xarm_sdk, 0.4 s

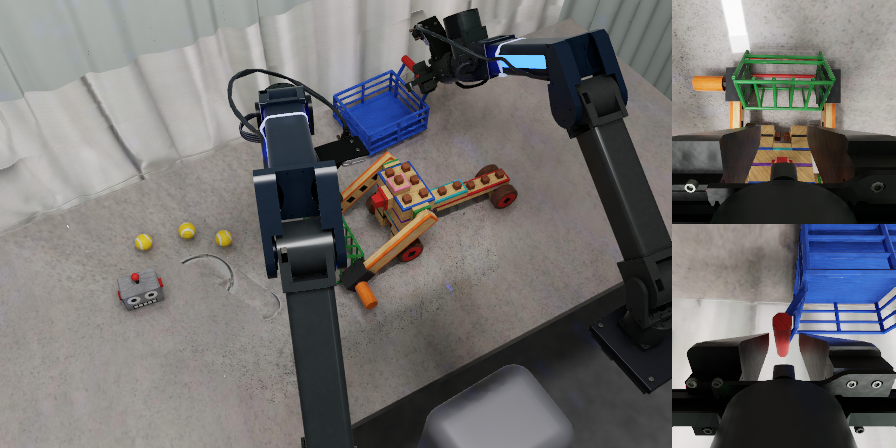R 647 -327 114, 71 2 -71, -3 100 0, 32. L 429 36 170, -3 -29 -96, 100 -8 0, 41. Camera -169 354 1037, 51 -29 -81, -51 -86 -1
right.set_servo_cartesian([647.0, -326.8, 114.0, -179.8, 45.1, -178.2])
right.set_gripper_position(321)
left.set_servo_cartesian([428.9, 36.4, 170.1, -179.8, 16.8, 85.5])
left.set_gripper_position(412)

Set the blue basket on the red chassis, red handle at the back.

right.set_servo_cartesian([651.7, -325.0, 107.2, -179.9, 44.6, -178.7])
right.set_gripper_position(318)
left.set_servo_cartesian([429.1, 36.4, 170.2, -179.8, 16.8, 85.4])
left.set_gripper_position(423)
